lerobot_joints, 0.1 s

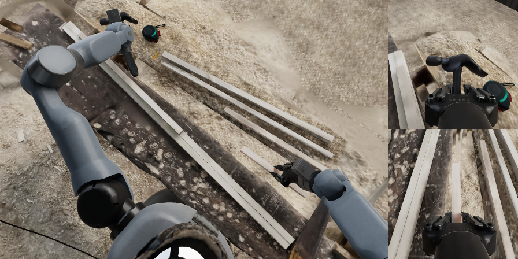R joints -134 -49 69 100 58 -13 -29, 419 -109 82, -1 41 -91, 100 3 0, 23. L joints 133 22 -58 -66 -152 5 -30, 496 757 86, 34 50 -80, 83 -56 0, 29. Camera 123 46 1211, 20 16 -97, 63 -77 0
{"right_j1.pos": -133.9, "right_j2.pos": -48.6, "right_j3.pos": 69.5, "right_j4.pos": 100.2, "right_j5.pos": 58.4, "right_j6.pos": -13.0, "right_j7.pos": -29.1, "right_grip.pos": 22, "left_j1.pos": 133.4, "left_j2.pos": 22.1, "left_j3.pos": -58.1, "left_j4.pos": -65.7, "left_j5.pos": -151.6, "left_j6.pos": 4.7, "left_j7.pos": -30.1, "left_grip.pos": 29}

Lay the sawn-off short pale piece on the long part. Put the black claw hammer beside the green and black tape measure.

{"right_j1.pos": -136.7, "right_j2.pos": -52.4, "right_j3.pos": 72.5, "right_j4.pos": 92.3, "right_j5.pos": 58.1, "right_j6.pos": -10.5, "right_j7.pos": -34.0, "right_grip.pos": 0, "left_j1.pos": 142.2, "left_j2.pos": 29.1, "left_j3.pos": -61.3, "left_j4.pos": -53.7, "left_j5.pos": -158.1, "left_j6.pos": 5.9, "left_j7.pos": -27.7, "left_grip.pos": 0}
